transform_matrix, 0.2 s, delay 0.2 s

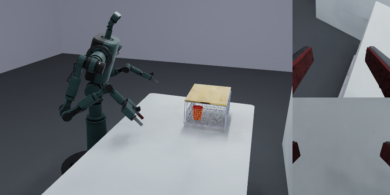R 418 -417 96, 69 -1 -73, -1 -100 0, 86. L 513 398 95, 89 -3 -46, 10 -96 26, 54. Base. Camera 501 -2085 855, -3 94 -34, 100 3 0
right matrix: 0.727 -0.011 0.686 0.418 -0.006 -1.000 -0.009 -0.417 0.686 0.003 -0.727 0.096; gripper: 0.086
left matrix: 0.451 0.101 0.887 0.513 0.278 -0.960 -0.032 0.398 0.848 0.261 -0.461 0.095; gripper: 0.054
base: 0.000 0.000 0.000

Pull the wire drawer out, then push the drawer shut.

right matrix: 0.727 -0.011 0.687 0.418 -0.007 -1.000 -0.009 -0.417 0.687 0.002 -0.727 0.096
left matrix: 0.434 0.024 0.901 0.550 0.205 -0.976 -0.072 0.330 0.877 0.216 -0.429 0.101; gripper: 0.011
